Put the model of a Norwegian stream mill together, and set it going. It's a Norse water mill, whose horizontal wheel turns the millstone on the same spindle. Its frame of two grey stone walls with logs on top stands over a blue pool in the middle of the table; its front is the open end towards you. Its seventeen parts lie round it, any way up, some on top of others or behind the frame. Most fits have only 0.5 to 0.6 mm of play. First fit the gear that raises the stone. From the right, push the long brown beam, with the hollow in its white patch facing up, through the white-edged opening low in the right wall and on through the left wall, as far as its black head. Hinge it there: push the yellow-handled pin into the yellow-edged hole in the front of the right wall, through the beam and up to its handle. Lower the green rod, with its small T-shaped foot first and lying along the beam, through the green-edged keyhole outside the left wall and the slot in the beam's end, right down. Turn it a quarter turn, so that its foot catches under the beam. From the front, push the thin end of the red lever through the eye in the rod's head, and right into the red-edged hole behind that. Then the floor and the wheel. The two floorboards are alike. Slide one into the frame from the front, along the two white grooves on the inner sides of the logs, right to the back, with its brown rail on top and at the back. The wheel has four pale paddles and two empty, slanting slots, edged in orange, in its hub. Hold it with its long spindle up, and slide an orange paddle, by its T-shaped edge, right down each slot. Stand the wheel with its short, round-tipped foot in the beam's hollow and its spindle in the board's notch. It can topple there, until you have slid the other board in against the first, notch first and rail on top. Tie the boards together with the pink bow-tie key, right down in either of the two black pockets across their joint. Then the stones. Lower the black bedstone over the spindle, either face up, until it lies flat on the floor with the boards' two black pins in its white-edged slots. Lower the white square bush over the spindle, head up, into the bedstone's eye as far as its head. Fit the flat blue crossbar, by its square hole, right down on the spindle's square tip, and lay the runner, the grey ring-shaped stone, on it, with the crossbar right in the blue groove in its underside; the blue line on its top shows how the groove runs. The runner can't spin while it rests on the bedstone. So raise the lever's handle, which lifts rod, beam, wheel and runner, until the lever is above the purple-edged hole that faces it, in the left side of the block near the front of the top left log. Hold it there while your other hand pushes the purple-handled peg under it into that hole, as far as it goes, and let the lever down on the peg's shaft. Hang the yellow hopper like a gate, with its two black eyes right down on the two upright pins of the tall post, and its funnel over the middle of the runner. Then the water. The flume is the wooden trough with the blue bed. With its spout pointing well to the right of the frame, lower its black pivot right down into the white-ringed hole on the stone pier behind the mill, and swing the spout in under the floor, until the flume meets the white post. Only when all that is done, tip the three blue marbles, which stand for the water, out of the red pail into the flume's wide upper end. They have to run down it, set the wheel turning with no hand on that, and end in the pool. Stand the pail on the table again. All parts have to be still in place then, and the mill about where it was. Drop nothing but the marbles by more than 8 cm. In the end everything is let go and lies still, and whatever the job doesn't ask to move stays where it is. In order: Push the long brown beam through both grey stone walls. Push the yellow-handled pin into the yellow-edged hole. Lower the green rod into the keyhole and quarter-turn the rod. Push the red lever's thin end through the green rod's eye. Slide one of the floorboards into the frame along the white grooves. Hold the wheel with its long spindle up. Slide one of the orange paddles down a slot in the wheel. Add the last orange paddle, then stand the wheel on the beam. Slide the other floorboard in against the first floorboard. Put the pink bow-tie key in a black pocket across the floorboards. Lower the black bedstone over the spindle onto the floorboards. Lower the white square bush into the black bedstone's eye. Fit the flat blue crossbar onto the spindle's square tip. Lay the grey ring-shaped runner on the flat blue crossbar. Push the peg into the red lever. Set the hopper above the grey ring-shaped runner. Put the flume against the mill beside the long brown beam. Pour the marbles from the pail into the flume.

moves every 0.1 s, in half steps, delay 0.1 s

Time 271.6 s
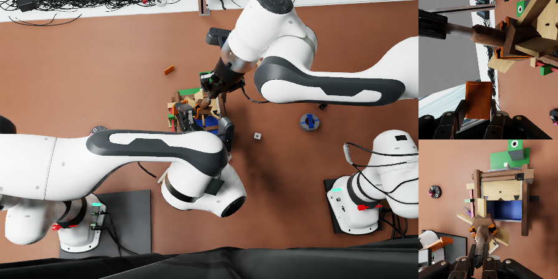C569 R499686354466594496593534513013e633622311 L475690346458535584495591459037e392625282

L525498503505492503490
L521498505503494502490
L515498506502494504490
L511498508500494503490
